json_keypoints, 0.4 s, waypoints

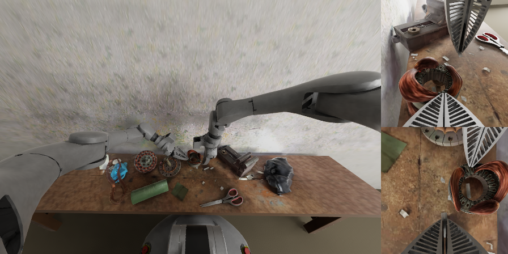R 485 -59 87, 10 11 -99, 99 0 10, 4. L 537 58 65, -12 -78 -61, -99 15 0, 0. Base. Camera 41 26 638, 84 1 -54, 1 -100 0
{"right": {"points": [472.4, -71.7, 205.3, 472.8, -58.8, 85.4, 496.4, -58.8, 87.8]}, "left": {"points": [551.2, 152.0, 138.3, 526.8, 59.6, 65.0, 546.5, 56.5, 65.1]}, "base": [0.0, 0.0, 0.000]}

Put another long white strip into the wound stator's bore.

{"right": {"points": [481.6, -53.3, 219.8, 485.1, -44.0, 99.8, 506.5, -42.1, 102.5]}, "left": {"points": [550.6, 151.2, 138.3, 526.2, 59.1, 64.7, 546.0, 56.1, 64.6]}}
